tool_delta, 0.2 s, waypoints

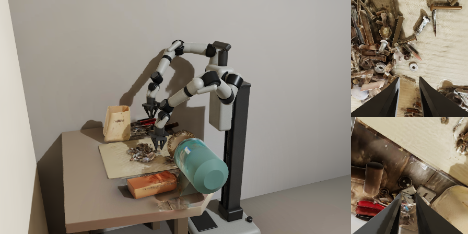R -153 674 1849, 1 100 0, -66 0 -75, 21. L -95 768 1585, -3 100 0, 90 3 43, 28. Camera 806, 0 34 94, 100 0 0

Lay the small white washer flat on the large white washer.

R500500500500500500501 L503506501498500500501
